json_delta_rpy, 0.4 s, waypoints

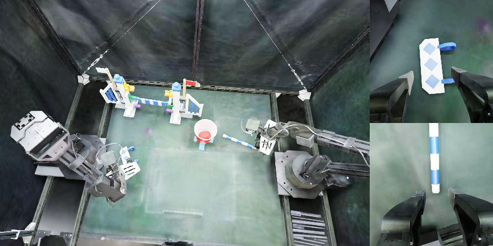R 120 -294 60, 8 24 -97, 95 -31 0, 31. L -11 288 55, 69 21 -69, 45 -88 18, 53. Camera -229 14 984, 42 2 -91, 8 -100 1

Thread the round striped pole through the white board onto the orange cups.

{"right": {"position": {"x": 5.5, "y": 12.0, "z": -50.7}, "rotation": {"roll": 0.1, "pitch": 0.0, "yaw": 0.0}, "grip": 0.50}, "left": {"grip": 0.88}}
